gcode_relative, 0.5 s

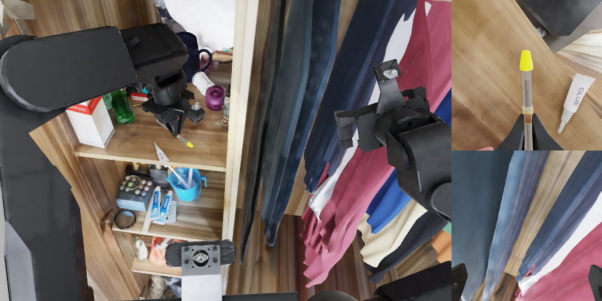R 344 -298 606, 93 1 -37, 13 -95 29, 99. L 451 65 442, -13 -9 -99, -69 72 2, 6. Camera -85 -9 977, 66 -6 -75, -5 -100 3

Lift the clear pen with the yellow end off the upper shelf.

T2 G91 G1 X-0.4 Y0.9 Z-2.2 A0.0 B0.0 C0.0 S0.0
